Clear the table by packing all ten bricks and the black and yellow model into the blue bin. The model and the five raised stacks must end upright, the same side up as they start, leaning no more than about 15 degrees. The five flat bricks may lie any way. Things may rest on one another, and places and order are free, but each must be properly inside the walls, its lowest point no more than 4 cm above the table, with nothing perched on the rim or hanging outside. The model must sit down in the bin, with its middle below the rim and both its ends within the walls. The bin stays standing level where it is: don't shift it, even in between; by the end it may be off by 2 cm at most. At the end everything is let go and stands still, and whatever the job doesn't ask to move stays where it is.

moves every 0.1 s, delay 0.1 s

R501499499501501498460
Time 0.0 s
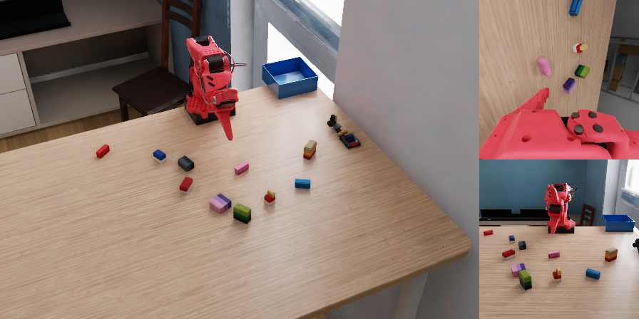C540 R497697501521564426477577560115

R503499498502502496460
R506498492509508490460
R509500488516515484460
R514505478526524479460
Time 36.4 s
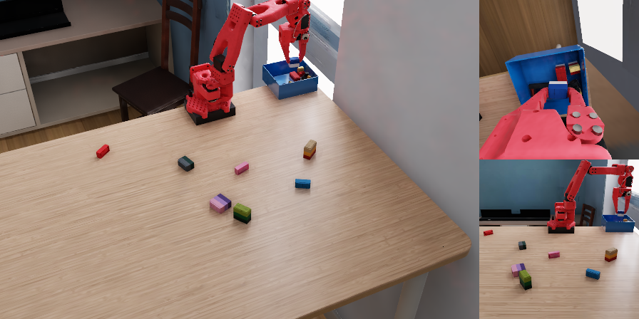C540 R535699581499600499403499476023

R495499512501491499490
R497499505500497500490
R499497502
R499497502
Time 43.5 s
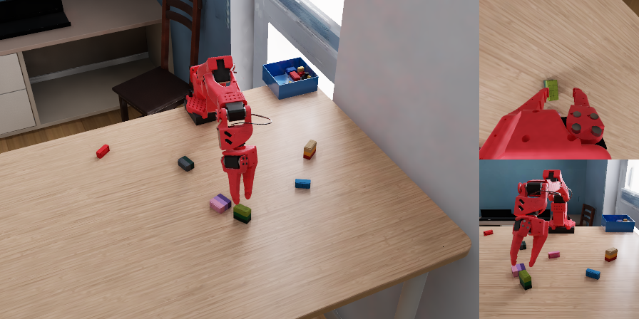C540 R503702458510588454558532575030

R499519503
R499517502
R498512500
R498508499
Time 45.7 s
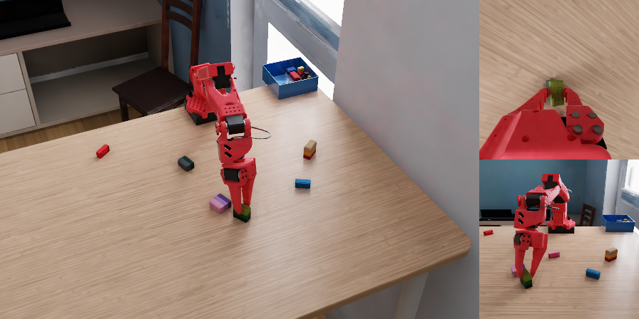C540 R502707459509590457557530576018

R529461533497485500490
R525480528497487500490
R531480537495483499490
R537484559495474500490
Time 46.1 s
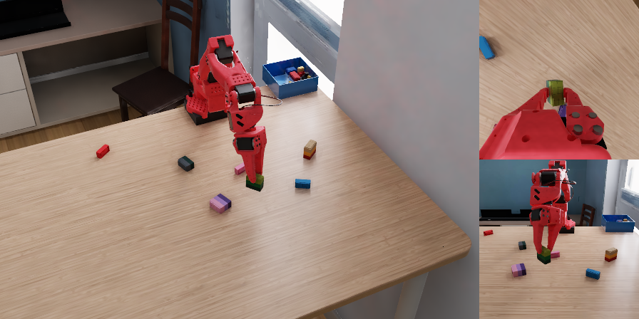C540 R510697470514591460545530584018

R542490575496466500490
R531497578498464502490
R523497575497464501490
R516496566497466499490
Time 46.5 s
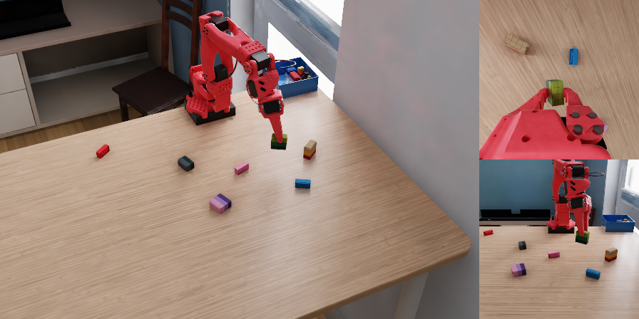C540 R523695500528591469501531595018

R512497562497465499490
R507497557497465500490
R504498554498465500490
R503498549497465499490
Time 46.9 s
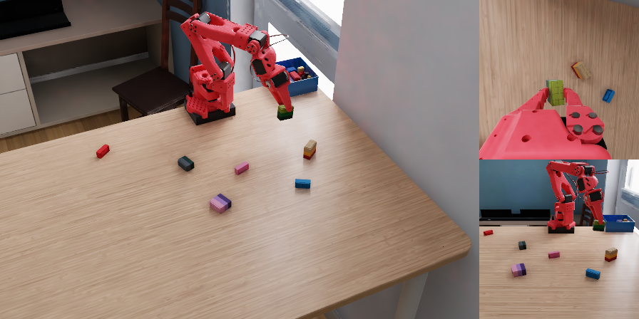C540 R528694524539591483456534583018

R502498547497465499490
R505497546498465498490
R508496546498465497490
R507498547498465498490
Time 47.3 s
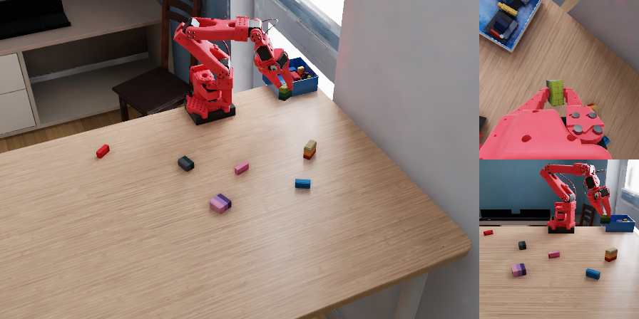C540 R529694544542591500422536551018

R506499549498465498490
R507499553499466497490
R506500556499466497490
R503501554499470497490
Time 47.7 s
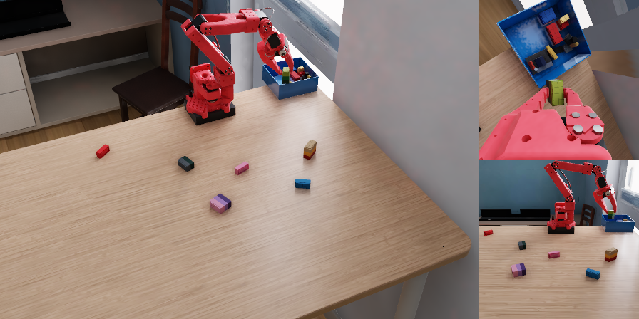C540 R530695564537591516407536506018

R500501550499474498490
R499500536500482498490
R500499525501489497490
R501498514502494497490
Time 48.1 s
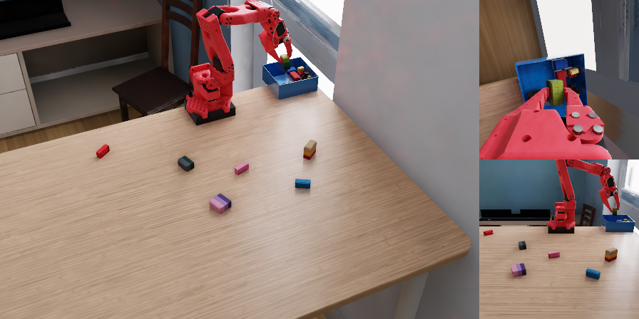C540 R530696580530592524410536477018

R501497507502497498490
R502497504502499498490
R502497504502499498490
R501497504502499498490
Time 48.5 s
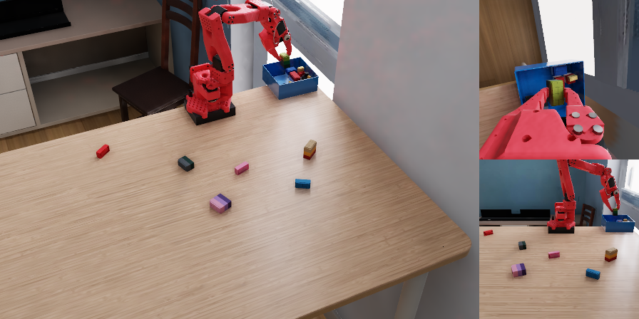C540 R530697582530592525410536474018

R501496504502499498490
R501497503
R501498502
R501499502
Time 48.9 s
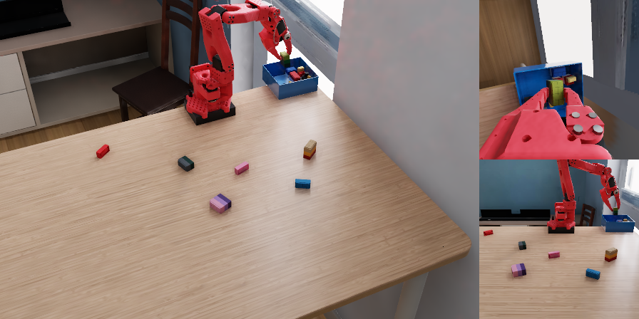C540 R530696582531591526411537474018

hold
hold
hold
R497507499499500502490
R495515497497501504490
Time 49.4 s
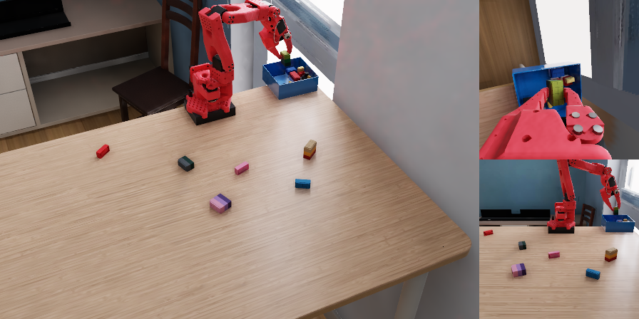C540 R531696583532591527412539474018

R495522497497501504490
R497526498498501503490
R497523498
R497520498
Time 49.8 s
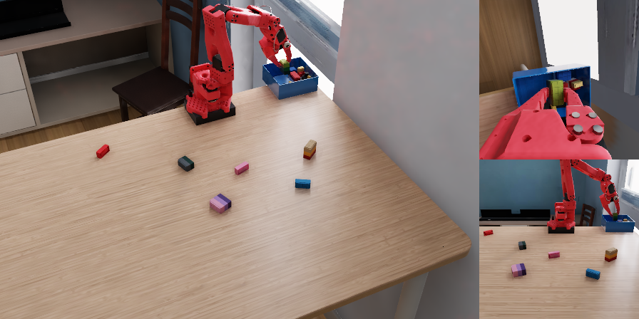C540 R530703583530592526411537474018

R502513499499500500506
R507507499500501499500
R504504497500501500508
R497505495
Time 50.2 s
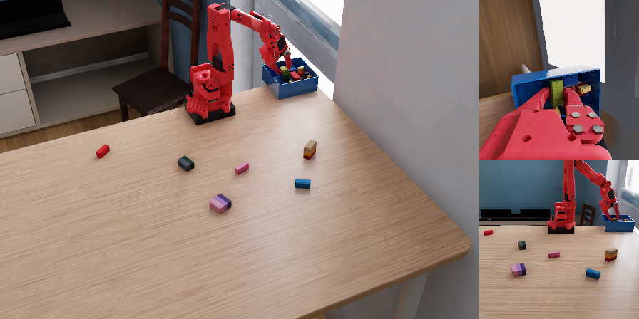C540 R531707583530592526411537473018

R498504495499501501514
R499502496499501501506
R499502497
R499502497
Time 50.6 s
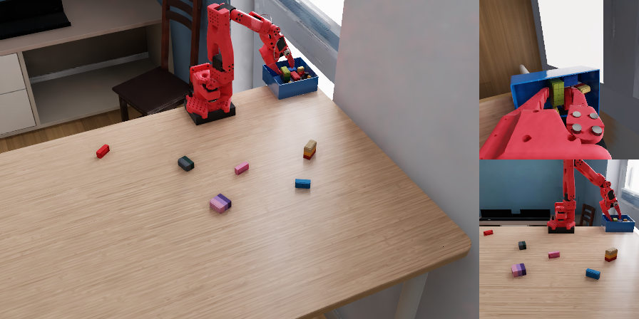C540 R531708583531591527411538473026

R499502496
R499502497
R500501498
R500501498
